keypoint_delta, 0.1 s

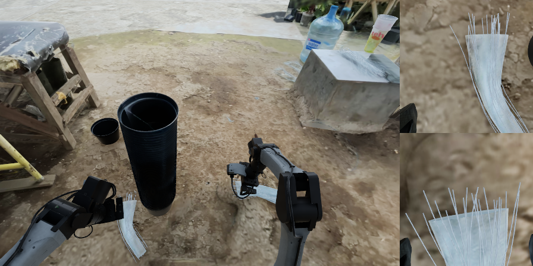R 212 798 471, -26 97 1, 9 1 100, 98. L -309 692 293, -10 89 45, 97 0 22, 98. Camera 861, 2 71 70, 100 -3 0

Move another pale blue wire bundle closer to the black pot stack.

R500500500500500499500500499 L521534492488497517486497489
